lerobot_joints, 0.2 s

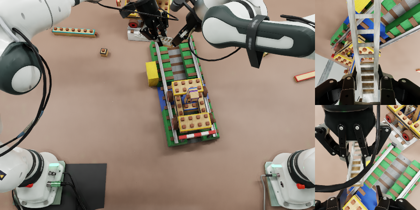R joints 23 1 21 -117 18 138 -18, 436 -53 318, 10 39 -91, 78 -60 -17, 56. L joints -33 32 -5 -78 -35 98 -82, 457 7 281, -47 -42 -78, 77 -62 -13, 32. Camera -93 19 1035, 35 1 -94, 0 -100 -1
{"right_j1.pos": 22.8, "right_j2.pos": 1.0, "right_j3.pos": 20.9, "right_j4.pos": -117.5, "right_j5.pos": 18.1, "right_j6.pos": 138.1, "right_j7.pos": -18.2, "right_grip.pos": 63, "left_j1.pos": -32.6, "left_j2.pos": 32.5, "left_j3.pos": -4.7, "left_j4.pos": -77.6, "left_j5.pos": -35.1, "left_j6.pos": 98.5, "left_j7.pos": -81.9, "left_grip.pos": 36}

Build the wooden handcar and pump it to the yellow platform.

{"right_j1.pos": 22.8, "right_j2.pos": 1.0, "right_j3.pos": 20.9, "right_j4.pos": -117.5, "right_j5.pos": 18.1, "right_j6.pos": 138.1, "right_j7.pos": -18.2, "right_grip.pos": 63, "left_j1.pos": -32.8, "left_j2.pos": 37.1, "left_j3.pos": -4.8, "left_j4.pos": -71.1, "left_j5.pos": -35.2, "left_j6.pos": 95.9, "left_j7.pos": -85.3, "left_grip.pos": 0}
